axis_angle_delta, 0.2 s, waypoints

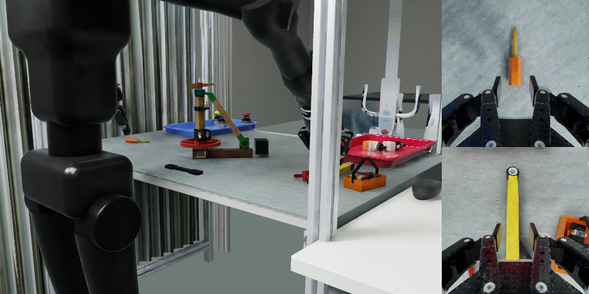R 460 -420 52, 56 4 -83, 6 -100 -1, 42. L 401 410 49, 25 -21 -94, -64 -77 0, 40. Camera -503 -952 289, 71 68 -19, 69 -72 -1

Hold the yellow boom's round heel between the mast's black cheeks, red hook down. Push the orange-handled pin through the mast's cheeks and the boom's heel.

right position: -0.2 0.3 -0.6; rotation: -0.54 0.45 0.71 0.8; gripper: 4.3
left rotation: 0.23 -0.63 -0.74 0.1; gripper: 4.0
